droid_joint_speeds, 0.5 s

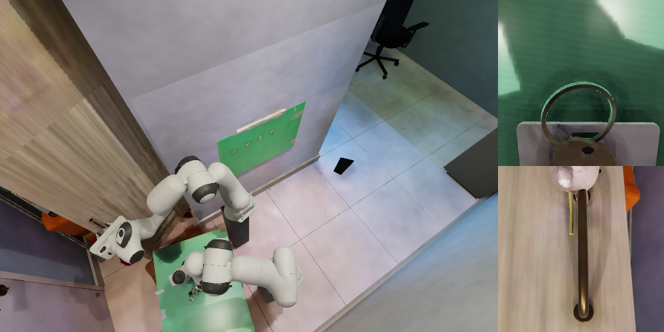R joints 7 13 -8 -116 -93 123 -9, 651 -384 458, 44 -86 -27, 89 46 0, 44. L joints -33 49 -8 -118 -43 170 -38, 426 -88 30, -6 -23 -97, 100 -5 -5, 53. Camera 210 282 1671, -26 -43 -86, -86 52 0

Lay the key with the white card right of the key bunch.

[0.00, 0.00, 0.00, 0.00, 0.00, 0.00, 0.00, 0.43, 0.02, 0.05, -0.03, 0.03, -0.01, 0.03, 0.03, 0.39]
